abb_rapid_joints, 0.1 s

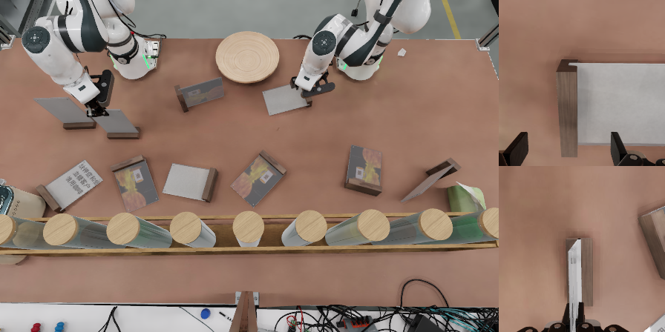R joints 10 -28 -10 -163 -8 135 -84, 340 -519 180, 0 -1 -100, 100 3 0, 7. L joints -55 -9 0 -160 -16 137 -55, 152 253 99, -29 5 -95, 23 -96 -12, 81. Camera 874 19 1046, -35 0 -94, -1 100 0
T_ROB_R: MoveAbsJ [10.1,-28.1,-10.1,-162.7,-8.0,134.9,-83.6], vmax, fine, tool0;
T_ROB_R: g_MoveTo 7.1;
T_ROB_L: MoveAbsJ [-54.8,-9.2,0.3,-160.3,-16.5,136.9,-55.3], vmax, fine, tool0;
T_ROB_L: g_MoveTo 80.5;

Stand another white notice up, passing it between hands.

T_ROB_R: MoveAbsJ [10.1,-29.1,-10.3,-163.2,-7.6,134.6,-83.9], vmax, fine, tool0;
T_ROB_R: g_MoveTo 0.0;
T_ROB_L: g_MoveTo 80.1;
